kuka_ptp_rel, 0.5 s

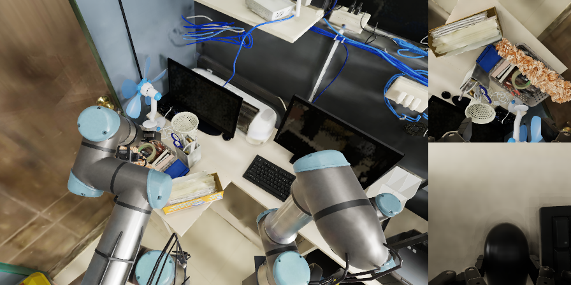R joints 10 -87 140 -147 -86 -42, 215 -561 22, 8 -6 -100, 61 80 0, 58. L joints 73 -127 112 -103 -83 -15, 369 283 424, 49 -1 -87, 0 100 -1, 88. Camera -97 48 1086, 57 -1 -82, 1 -100 2

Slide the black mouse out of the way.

R: PTP_REL {A1 -1.77, A2 -3.46, A3 0.50, A4 3.07, A5 -0.06, A6 -1.80}
R: GRIP(18.2)
